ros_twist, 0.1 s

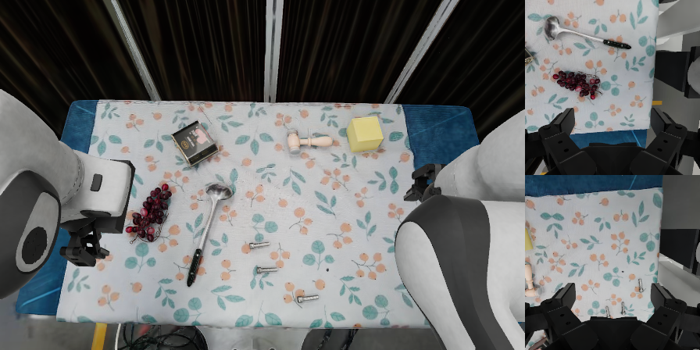R 341 -245 323, 2 1 -100, -100 -2 -2, 85. L 325 251 308, -3 1 -100, -100 0 3, 85. Camera 192 -3 869, 38 1 -92, 4 -100 1

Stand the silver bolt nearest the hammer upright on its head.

right_twist: {linear: {x: 0.023, y: 0.092, z: -0.049}, angular: {x: 0.07, y: 0.00, z: 0.00}}
right_gripper: {position: 0.045}
left_twist: {linear: {x: 0.000, y: 0.000, z: 0.000}, angular: {x: 0.00, y: 0.00, z: 0.00}}
left_gripper: {position: 0.085}
